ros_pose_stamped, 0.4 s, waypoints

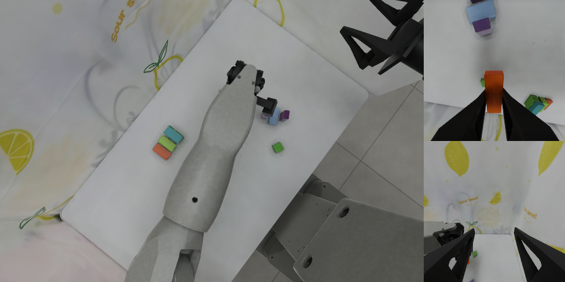R 354 -328 437, 99 1 -11, 1 -100 0, 74. L 453 -159 108, 1 1 -100, -28 96 0, 27. Camera 406 17 839, 4 -6 -100, -79 -61 0
right_pose: {position: {x: 0.3544, y: -0.3285, z: 0.4366}, orientation: {x: -0.743, y: -0.005, z: -0.669, w: 0.005}}
right_gripper: {position: 0.0744}
left_pose: {position: {x: 0.4531, y: -0.1590, z: 0.1078}, orientation: {x: -0.139, y: 0.990, z: 0.003, w: 0.006}}
left_gripper: {position: 0.0271}

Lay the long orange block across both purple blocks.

right_pose: {position: {x: 0.3543, y: -0.3283, z: 0.4368}, orientation: {x: -0.744, y: -0.008, z: -0.668, w: 0.004}}
right_gripper: {position: 0.0750}
left_pose: {position: {x: 0.3487, y: -0.2116, z: 0.1062}, orientation: {x: -0.233, y: 0.973, z: 0.000, w: -0.002}}
left_gripper: {position: 0.0000}
